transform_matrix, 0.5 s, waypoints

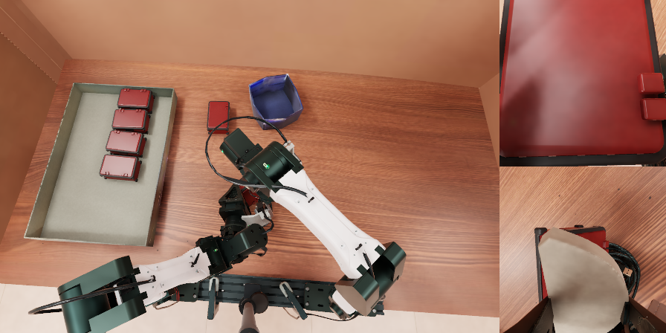R 279 -12 200, 23 -7 -97, -72 -68 -12, 45. L 260 54 107, 91 -1 -40, -39 -32 -87, 72. Camera 74 20 893, 33 1 -94, 7 -100 1
right matrix: 0.651 -0.725 0.227 0.279 -0.731 -0.678 -0.070 -0.012 0.204 -0.120 -0.971 0.200; gripper: 0.045
left matrix: 0.119 -0.386 0.915 0.260 -0.949 -0.316 -0.009 0.054 0.292 -0.867 -0.404 0.107; gripper: 0.072

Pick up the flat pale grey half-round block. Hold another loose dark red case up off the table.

right matrix: 0.661 -0.708 0.248 0.278 -0.714 -0.696 -0.082 0.003 0.230 -0.123 -0.965 0.202; gripper: 0.000
left matrix: 0.123 -0.363 0.924 0.255 -0.946 -0.323 -0.001 0.061 0.299 -0.874 -0.383 0.109; gripper: 0.031
